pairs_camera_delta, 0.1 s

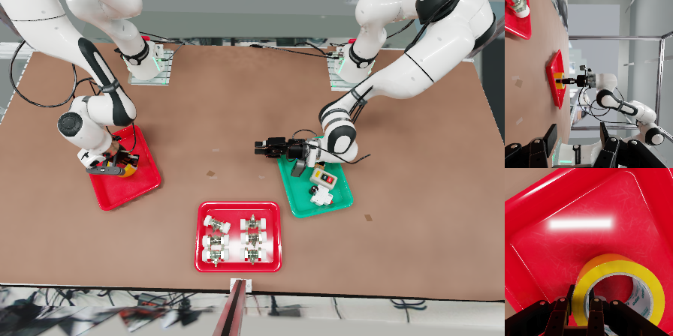R -521 -17 954, -2 32 95, -100 -4 -1, 23. L 16 -74 809, -100 -3 1, 0 -32 -95, 62. Camera 936, 0 -32 -95

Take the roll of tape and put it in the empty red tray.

R: position x=+0 y=-1 z=-2 rotation rx=+0.1 ry=+0.0 rz=+0.0 grip=+37 | L: position x=+0 y=+0 z=+0 grip=-1
